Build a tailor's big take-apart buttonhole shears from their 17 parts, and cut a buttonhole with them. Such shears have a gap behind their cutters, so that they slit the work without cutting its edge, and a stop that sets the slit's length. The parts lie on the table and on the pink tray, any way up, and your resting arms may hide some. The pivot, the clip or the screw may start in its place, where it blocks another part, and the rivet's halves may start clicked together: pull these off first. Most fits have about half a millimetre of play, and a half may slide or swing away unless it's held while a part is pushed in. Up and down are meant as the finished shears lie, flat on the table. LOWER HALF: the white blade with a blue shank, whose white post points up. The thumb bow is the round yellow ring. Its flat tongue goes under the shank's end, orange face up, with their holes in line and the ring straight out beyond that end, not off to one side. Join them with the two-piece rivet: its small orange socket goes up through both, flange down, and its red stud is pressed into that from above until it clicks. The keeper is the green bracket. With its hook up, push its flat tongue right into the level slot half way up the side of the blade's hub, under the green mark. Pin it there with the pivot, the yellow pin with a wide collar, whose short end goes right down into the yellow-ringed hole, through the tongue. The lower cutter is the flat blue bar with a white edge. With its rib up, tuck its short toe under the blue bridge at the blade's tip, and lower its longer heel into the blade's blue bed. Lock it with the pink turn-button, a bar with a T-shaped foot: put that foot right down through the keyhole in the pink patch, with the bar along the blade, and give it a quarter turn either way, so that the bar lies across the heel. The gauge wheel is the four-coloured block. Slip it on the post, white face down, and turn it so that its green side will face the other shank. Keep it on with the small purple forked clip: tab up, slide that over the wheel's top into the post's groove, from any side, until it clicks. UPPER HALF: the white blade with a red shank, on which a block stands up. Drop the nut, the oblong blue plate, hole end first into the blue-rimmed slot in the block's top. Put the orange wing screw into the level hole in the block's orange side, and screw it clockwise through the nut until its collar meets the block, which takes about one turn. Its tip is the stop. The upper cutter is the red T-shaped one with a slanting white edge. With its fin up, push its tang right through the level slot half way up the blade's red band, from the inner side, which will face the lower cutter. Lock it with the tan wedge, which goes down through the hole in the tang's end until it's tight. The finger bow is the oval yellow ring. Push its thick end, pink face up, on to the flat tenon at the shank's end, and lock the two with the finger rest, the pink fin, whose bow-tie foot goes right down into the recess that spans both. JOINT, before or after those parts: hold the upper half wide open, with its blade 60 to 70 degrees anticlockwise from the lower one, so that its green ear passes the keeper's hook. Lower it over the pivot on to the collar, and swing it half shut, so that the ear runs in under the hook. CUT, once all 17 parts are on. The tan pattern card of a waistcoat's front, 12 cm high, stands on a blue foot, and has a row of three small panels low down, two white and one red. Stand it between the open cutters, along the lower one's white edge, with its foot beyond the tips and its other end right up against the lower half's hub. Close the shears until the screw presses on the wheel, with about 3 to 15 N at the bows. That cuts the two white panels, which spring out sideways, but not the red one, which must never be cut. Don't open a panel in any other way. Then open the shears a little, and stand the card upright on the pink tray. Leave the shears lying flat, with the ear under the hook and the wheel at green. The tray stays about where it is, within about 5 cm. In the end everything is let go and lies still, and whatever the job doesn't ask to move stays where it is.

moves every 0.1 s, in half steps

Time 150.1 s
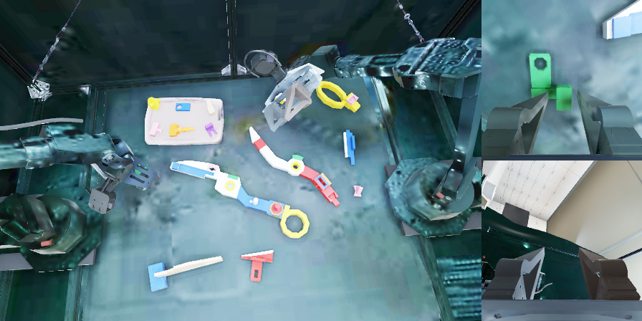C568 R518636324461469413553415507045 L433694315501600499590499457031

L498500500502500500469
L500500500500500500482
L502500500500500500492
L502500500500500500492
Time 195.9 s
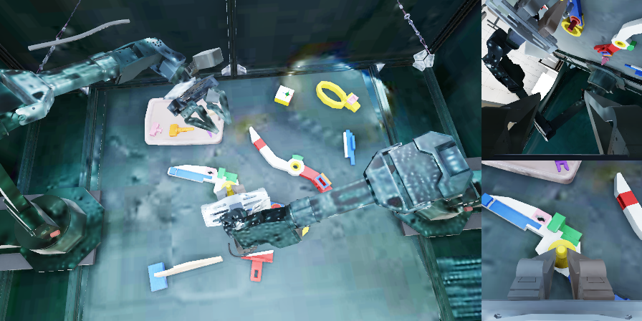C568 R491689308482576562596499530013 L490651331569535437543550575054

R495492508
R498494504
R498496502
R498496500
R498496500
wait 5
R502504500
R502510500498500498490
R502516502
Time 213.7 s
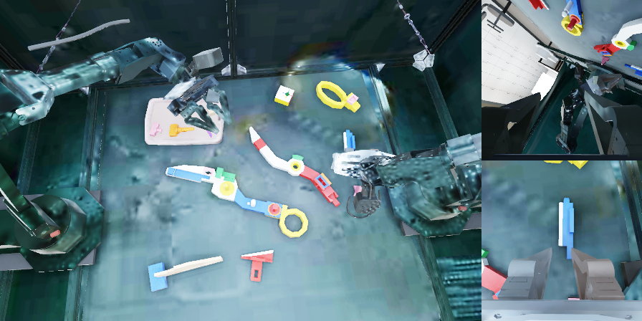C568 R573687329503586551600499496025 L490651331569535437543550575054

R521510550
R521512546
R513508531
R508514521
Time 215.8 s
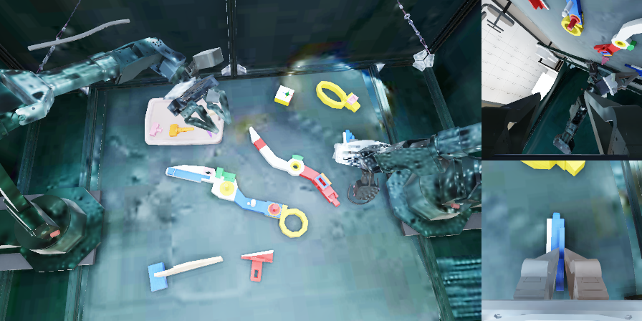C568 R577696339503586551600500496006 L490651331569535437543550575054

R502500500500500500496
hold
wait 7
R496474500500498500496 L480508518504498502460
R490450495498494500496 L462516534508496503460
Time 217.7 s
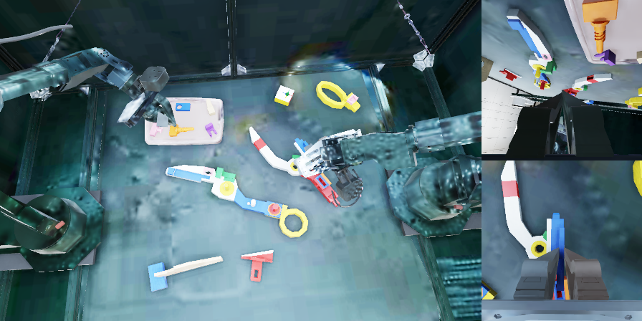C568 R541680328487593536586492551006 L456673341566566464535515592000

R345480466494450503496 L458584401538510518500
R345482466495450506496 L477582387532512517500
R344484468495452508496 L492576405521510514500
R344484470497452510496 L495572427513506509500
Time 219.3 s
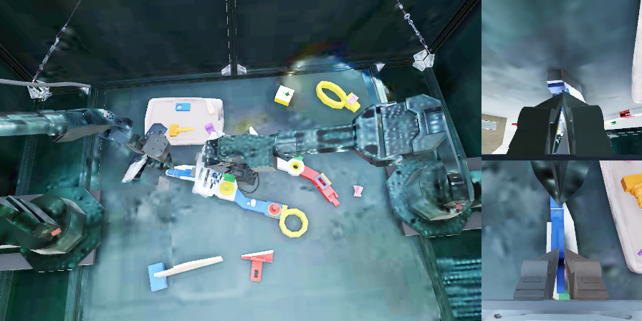C568 R470690319460591510523499597006 L453693321558578477540497591000

R492490495 L487518491495500506500
R492490495 L487520491493500505500
R492490495 L489518493495500506500
R492490495 L487518493495500506500
R492490495 L487520493495500506500
R492490495 L489518493495500506500
R494490495 L487518491495500506500
R494490497 L489518493495500506500
R496490498 L489518493495500506500
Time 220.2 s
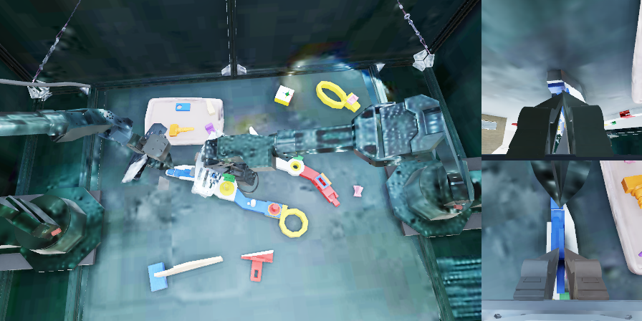C568 R469690319460591510523499597006 L453693321558578477540497591000

R496492500 L489518493495502506500
R498490500 L487518491495500506500
R498490500 L487518493495500506500
R498492500 L487518493495500506500
R496490500 L487518491495500506500
R498490500 L487518493495500506500
R496492500 L489518493495500506500
R496492500 L487518491495500506500
R496492500 L487518491495500506500
R496490500 L489518493495500506500
R496492500 L489518493495500506500
R496490502 L487518491495500506500
R496492500 L487518491495500506500
R498494502 L489518493495500506500
R498496500 L489518493495500506500
L487518491495500506500
L487518491495500506500
L489518493495500506500
L489518493495500506500
L487518491495500506500
L487518491495500506500
L489518493495500506500
L489518493495500506500
L487518491495500506500
L489518493495500506500
R496502498502500504495 L489518493495500506500
R492506497503500508495 L487518491495500506500
R494508497501500506495 L487518491495500506500
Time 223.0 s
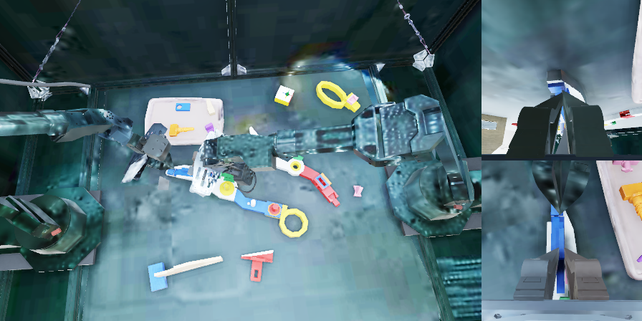C568 R467689319457589511522499597006 L453693321558578477540497591000

R502510496 L489518493495500506500
R507510495 L489518493495500506500
R507510495 L487518491495500506500
R507508495 L487518491495500506500
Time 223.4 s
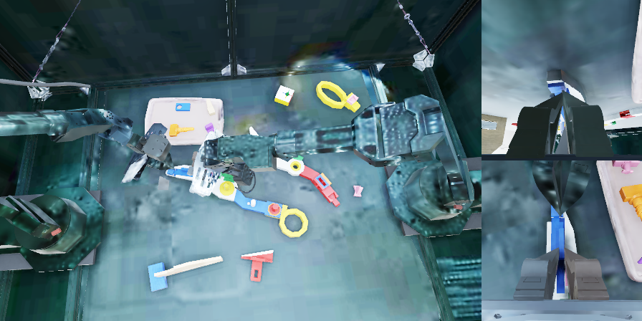C568 R467690319456589511522499597006 L453693321558578477540497591000

R507508495 L489518493495500506500
R507508495 L489518493495500506500
R507508495 L487518491495500506500
R507508495 L487518491495500506500
R507508495 L489518493495500506500
R507508495 L487518491495500506500
R507508495 L487518491495500506500
R507508495 L489518493495500506500
R505504494 L489518493495500506500
R502502498 L489518493495500506500
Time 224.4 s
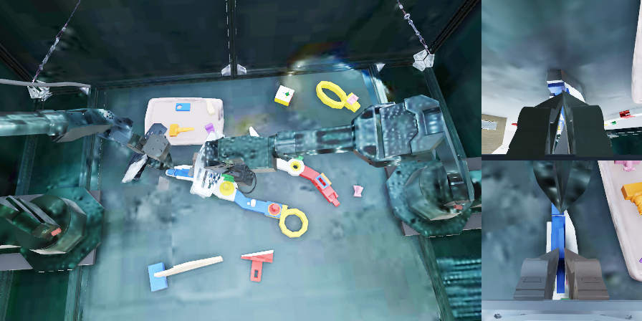C568 R468690319456589511522499598006 L453693321558578477540497591000

L487518491495500506500
L487518491495500506500
L489518493495500506500
L487518491495500506500
R504500500502502502495 L487518491495500506500
R504498498 L489518493495500506500
R502496496 L489518493495500506500
R502496496 L489518493495500506500
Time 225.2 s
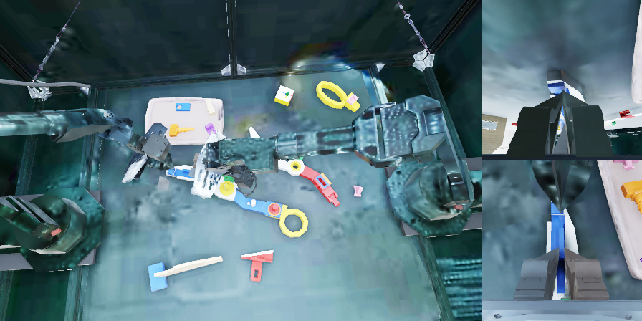C568 R468691319456589512523498597006 L453693321558578477540497591000

R502494498 L487518491495500506500
R502494498 L487518491495500506500
R502496498 L489518493495500506500
R502496498 L489518493495500506500
R500494498 L487518491495500506500
R500494498 L489518493495500506500
R500494498 L489518493495500506500
R500494498 L487518491495500506500
R500492498 L487518491495500506500
R500496498 L487518491495500506500
R500496498 L489518493495500506500
R500496498 L489518493495500506500
R500494498 L489518493495500506500
R500494498502500504495 L489516493495500506500
R500494498503500508495 L489516493496500504500
R502494498505500511495 L489516493495500506500
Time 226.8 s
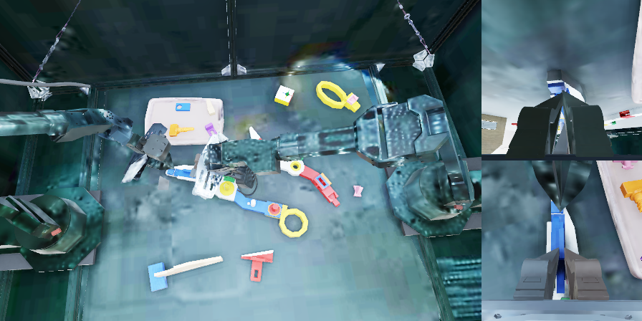C568 R468691319454588513523498597006 L453693321558578477540497591000

R502494496505500511495 L489516493495500506500
R502494498505498509495 L489518493495500506500
R502494500505498509495 L489516493495500506500
R500490498503500506495 L489516493495500506500
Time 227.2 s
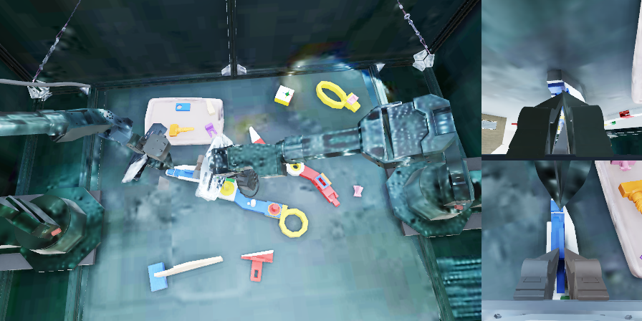C568 R469692319450585515523496597006 L453693321558578477540497591000

R500492498 L489516493495500506500
R498488500 L489516493495502506500
R498490500 L489516493495502506500
R498488500 L489518493495502506500
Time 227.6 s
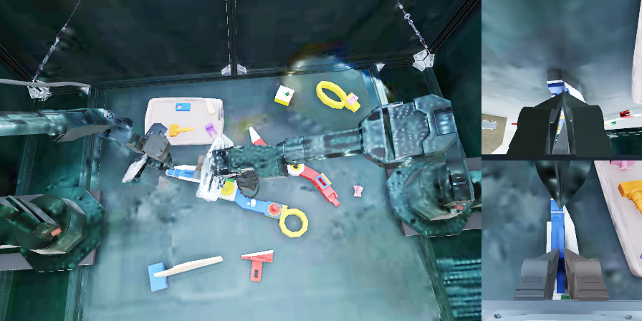C568 R469692318450585516524496597006 L453693321558578477540497591000

R498488500 L489516493495500506500
R498490500 L489516493495500506500
R498490500 L489516493495500506500
R498490500 L489518493
R498490500 L489518493
R498492500 L489516493495500506500
R498494500 L489516493495500506500
R498496500 L489516493
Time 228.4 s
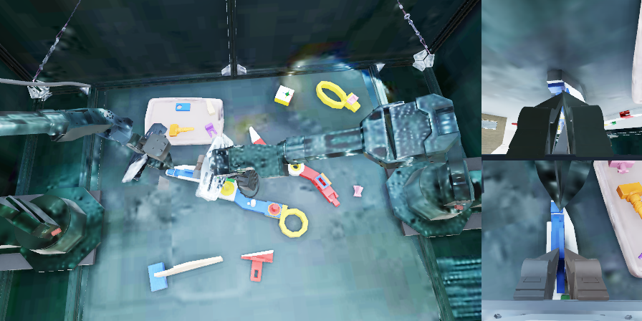C568 R469691318449585516524496597006 L453693321558578477540497591000

L489516493
L489516493
R498504502 L489516493
R498510504 L489516493
R497516506 L489516493
R499516508 L489516493
R503524506 L489516493
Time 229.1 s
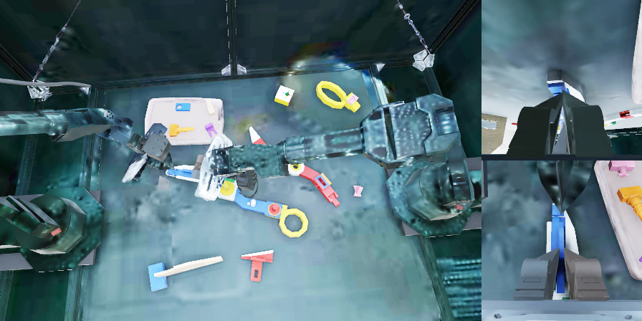C568 R468690318448584516523496597006 L453693321558578477540497591000

R506530505 L489516493
R507534507 L489516493
R507532507 L489516493
R508528505 L489516493
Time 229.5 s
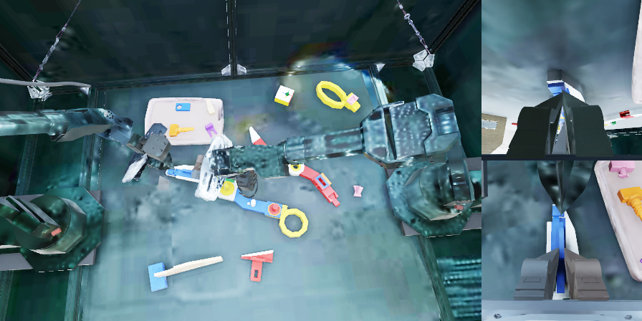C568 R468691318447583516523496597006 L453693321558578477540497591000

R507530507 L489516493
R508530505 L489516493
R508530505 L489516493
R507528507 L489516493
R508530505 L489516493
R507528507 L489518493
R506526505 L489518493
R506522505 L489516493
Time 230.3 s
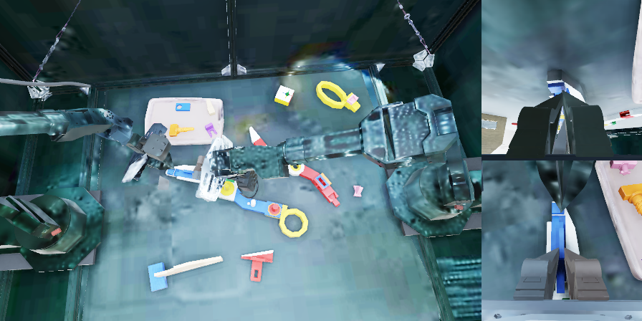C568 R468692318447583516523496597006 L453693321558578477540497591000

R506522505 L489516493
R506520505 L489516493
R506520505 L489516493
R504518504 L489516493
R504518504 L489516493
R504516504 L489516493
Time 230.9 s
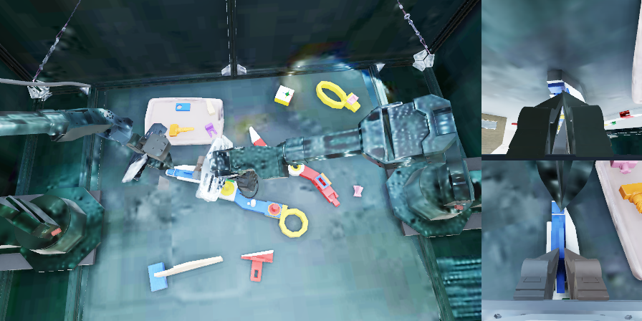C568 R468692318447583516523496597006 L453693321558578477540497591000

R504514504 L489518493
R504514504 L489516493
R504514502 L489516493
R504512502 L489516493
R502510502 L489516493
R502508502 L489518493
R502510502 L489516493
R502508502 L489516493
R502508502 L489516493
R504510502 L489516493
R502508502 L489516493
R502508502 L489516493
R502508502 L489518493
R502508502 L489516493
R504510502 L489516493
R502510502 L489516493
R503506508 L489516493
R505502513 L489516493
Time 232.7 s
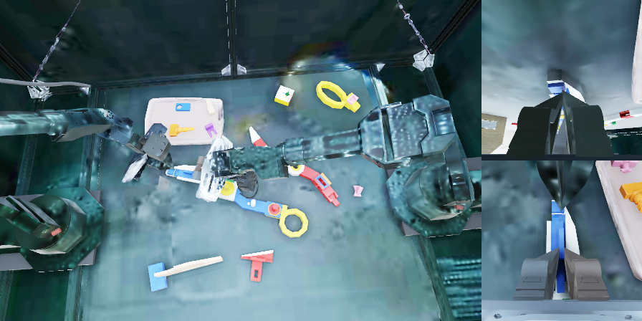C568 R468693318447584516523496597006 L453693321558578477540497591000

R505498515 L489518493
R504498519 L489516493
R506498519 L489516493
R506498517 L489516493
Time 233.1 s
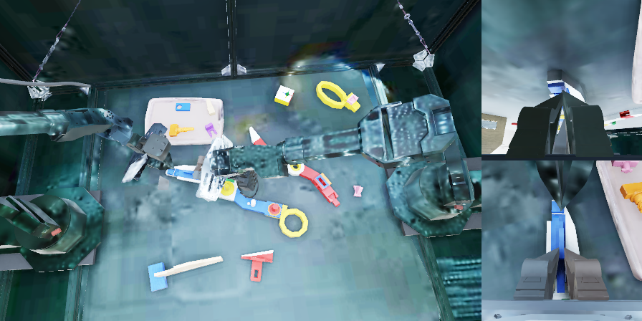C568 R468693319447584515522497597006 L453693321558578477540497591000

R506502517 L489516493
R507508515 L489518493
R509508515 L489516493
R507506515 L489516493
R505504515 L489516493
R507506515 L489516493
R507506515 L489516493
R507506515 L489516493
R507506515 L489516493
R507506515 L489516493
R507506515 L489516493
R507506515 L489516493
R505504515 L489516493
R505504515 L489516493
R505504515 L489516493
R507506515 L489516493
R507506515 L489516493
R505504513 L489516493
R507502513502504498496 L489516493
R507498511502506500496 L489516493
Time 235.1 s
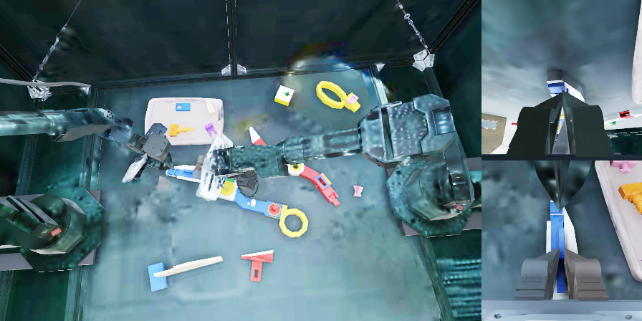C568 R468693319447583516523496597006 L453693321558578477540497591000

R509496507500508498496 L489516493
R510496505500508498496 L489518493
R510496505500506498496 L489516493
R507496507 L489516493
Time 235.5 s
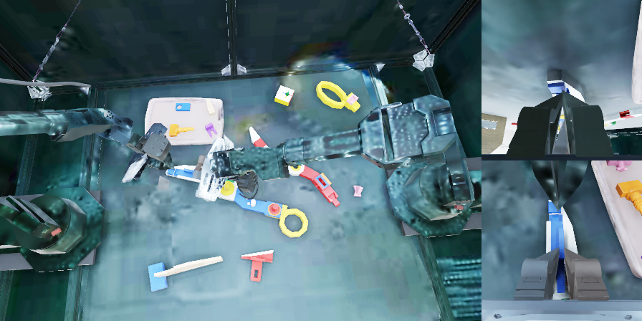C568 R469693319447583517526496597006 L453693321558578477540497591000

R507500509 L489518493
R507504509 L489516493
R507504509 L489516493
R507504507 L489518493
R507506507 L489516493
R507506507 L489516493
R507502507 L489518493
R507504507 L489516493
R507504509 L489516493
R507502509 L489516493
R507504509 L489518493
R507504507 L489516493
R507504507 L489516493
R507504507 L489516493
R505502507 L489516493
R507504507 L489516493
R505502507 L489516493
R501504510 L489516493
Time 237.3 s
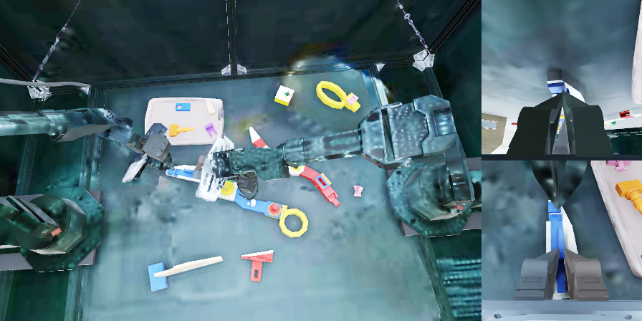C568 R469693319447583518526496596006 L453693321558578477540497591000

R495504512 L489516493
R495504512 L489516493
R492504515 L489516493
R486504515 L489516493
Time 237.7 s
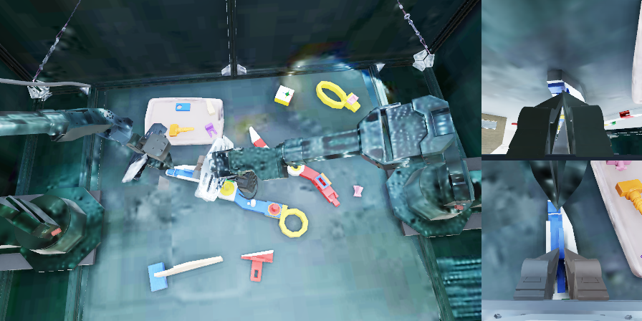C568 R468693319448584518527496596006 L453693321558578477540497591000

R482504514 L489516493
R480506516 L489518493
R486506515 L489518493
R491504513 L489516493
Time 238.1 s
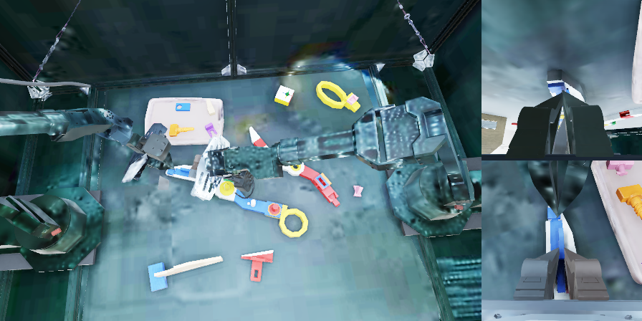C568 R466693320448584518527496596006 L453693321558578477540497591000

R495504512 L489516493
R495504512 L489516493
R497504512 L489516493
R495504512 L489516493
R495504512 L489516493
R497504512 L489518493
R497504512 L489516493
R497504512 L489516493
R497504512 L489516493
R497504512 L489516493
R497504512 L489516493
R497504512 L489516493
R497504512 L489516493
R493504513 L489516493
R488504515 L489518493
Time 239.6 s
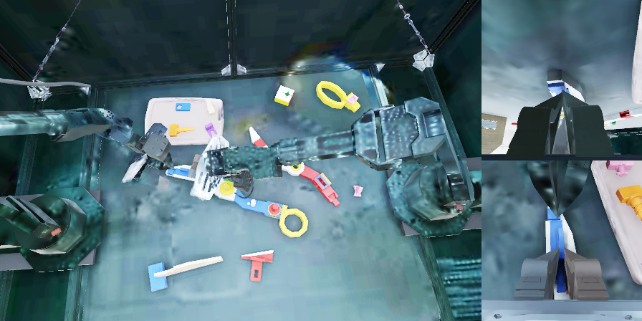C568 R466693320449584518527496596006 L453693321558578477540497591000

R489504513502502502496 L489518493
R491500509502502504495 L489516493
R491500509501500506495 L489516493
R493504509501500508495 L489516493
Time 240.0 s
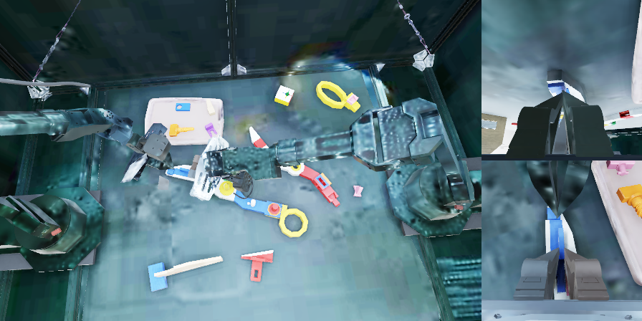C568 R466694320448584518527496596006 L453693321558578477540497591000

R495504510501500510495 L489516493
R495504510501500508495 L489516493
R495504510501500506495 L489516493
R495504510 L491516491
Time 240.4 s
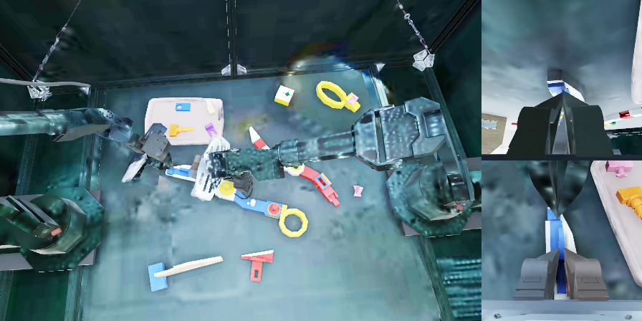C568 R465694320445582519527496596006 L453693321558578477540497591000

R495506508 L491516491
R495504508 L491516491
R495506508 L489518491
R495504508 L489518491
R495504510 L489516493
R495504510 L491518491
R495504508 L491518491
R495504510 L491516491
R495504510 L489516493
R495504510 L489516493
R495504508 L491516491
R495504508 L491516491
R495504508 L491516491
R498502504 L498494496500500502500
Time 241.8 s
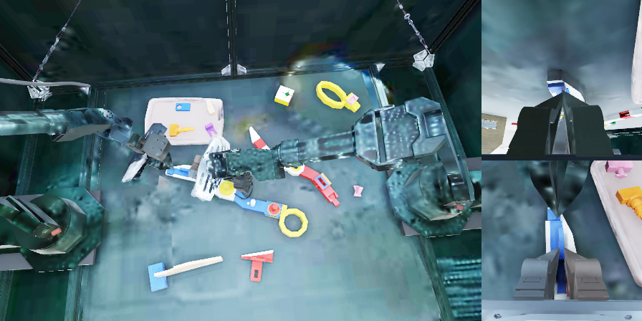C568 R465694320445581519527496596006 L453693321558578477540498592000

R498502500 L506472501502502500500
R500500502500500500514 L494450517504500502500
R498498502500500500513 L483436530504500504500
R496498500500500500510 L453446568505496515540
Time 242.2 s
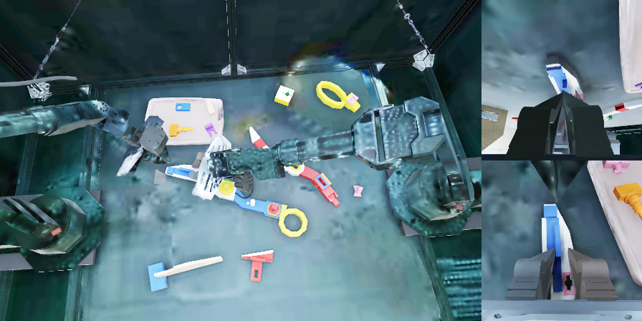C568 R466695321446582519528496596017 L451685324556580478540498592005

R493492493 L428460597506492525540
R497472494 L412474616509488531540
R499454492 L407484619511484533525
R511430489498502500500 L410500617510482537512
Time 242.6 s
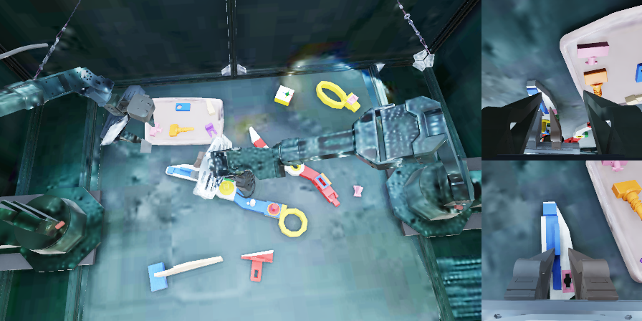C568 R468695322448583520529495596018 L437681343542590486532499595052

R519406490496506498500 L412510616512480539500
R561400490489516487500 L433528586509484531500
R598410490482526478500 L456542558506488521500
R624426487479530472500 L479532532503494510500
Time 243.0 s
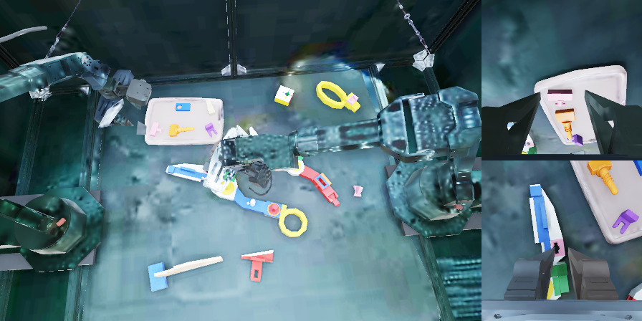C568 R482684322463591520540497591018 L427685356527596494524500597054

R632438483475530469500 L490516517
R634446484475528469500 L495504510
R636450484473526469500 L497502508
R632452483475522471500 L497502508
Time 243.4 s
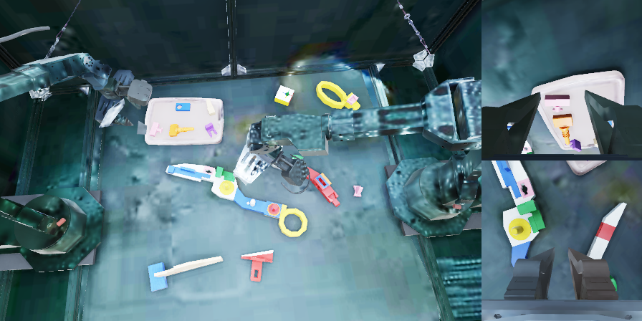C568 R508678322488599510556498583018 L427686357526596494524499597054

R628454483475520473500 L497502508
R602460484482512482500 L497504506
R578464486489506491500 L497502508
R538474486 L497504506
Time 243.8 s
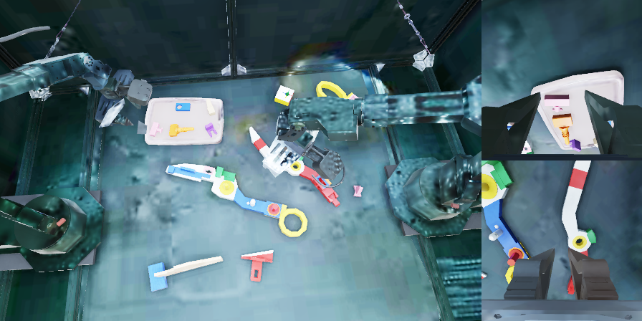C568 R525674321501600501564498577018 L427686357526596494524499597054

R509482487 L497502508
R495486489 L495502506
R493488487499496506500 L497502506
R491486489499496506500 L497502508
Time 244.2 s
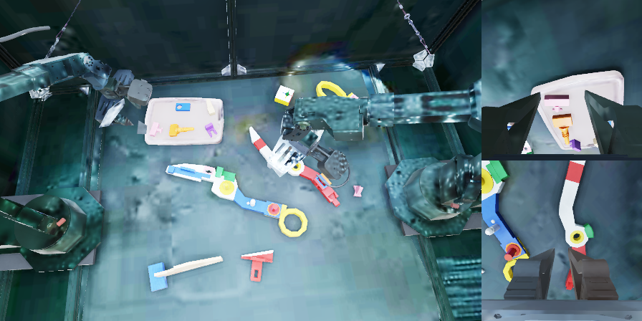C568 R528673321502600501564498576018 L427686357526596494524499597054

R489486489499496506500 L497502506
R489488489499496506500 L497502506
R489486489499496506500 L497502506
R489488489499496506500 L497502506
R489488491499496506500 L497502506
R489488491 L497502506
R489486491 L498502504
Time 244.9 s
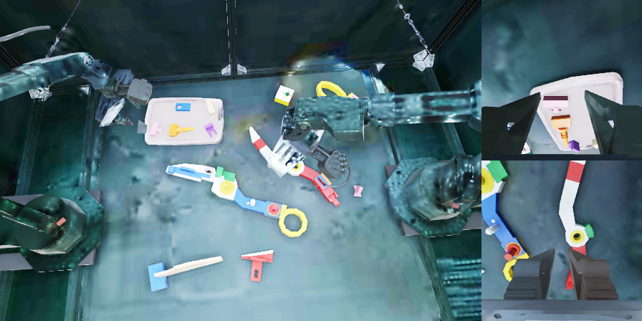C568 R528673321502600501564498577018 L426686357526596494523500597054

R489488491
R489486491
R489486489
R489486491499496506500 L517502492
R489486489 L536506484
R489486491499496506500 L551510475
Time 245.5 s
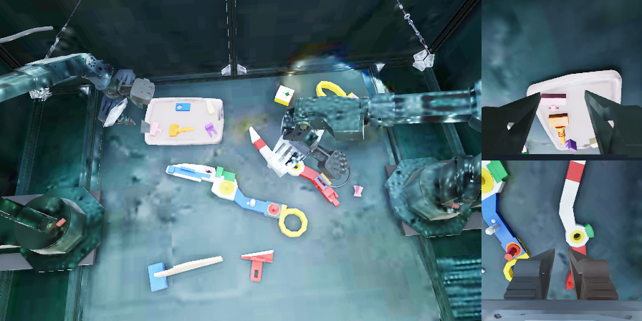C568 R528673321502600500564498577018 L429686357526596496521499598054

R489486491499496506500 L553516469
R489486491499496506500 L541518472
R489486491499498506500 L526522479
R489486491499496506500 L516526484
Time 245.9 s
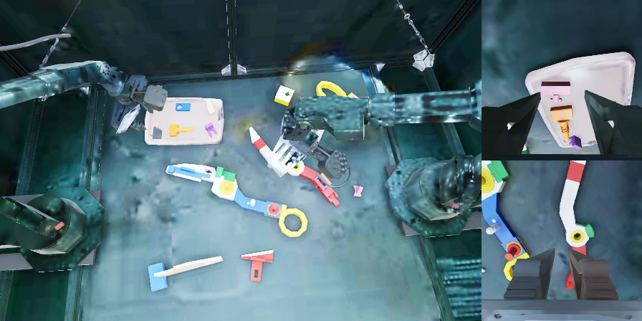C568 R528673321502600500564499577018 L435689355526596496522498597054

R489488491 L512528483
R491488493 L510526483
R491488493 L509518487
R491490493 L505518486
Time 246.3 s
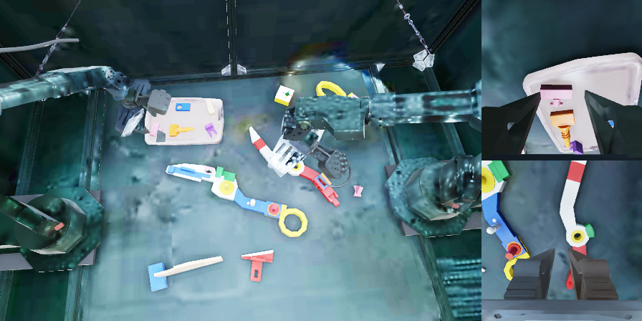C568 R528673320502600500564499577018 L437692354526596496522498598054

R489490491 L503520488
R491490493 L503522488
R491488493 L503520488
R491490493 L503514488
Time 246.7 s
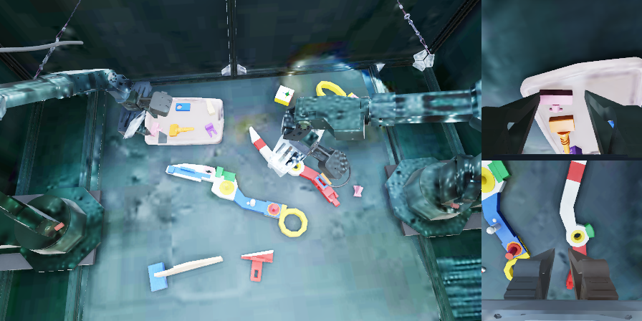C568 R528673320502600500564499577018 L437694354526596496521499598054

R491490491 L501510486
R489490493 L501506488
R491490493 L503504488
R489490493 L503504488
R491490493 L503504488
R489490493 L503504488
R491490493 L503504488
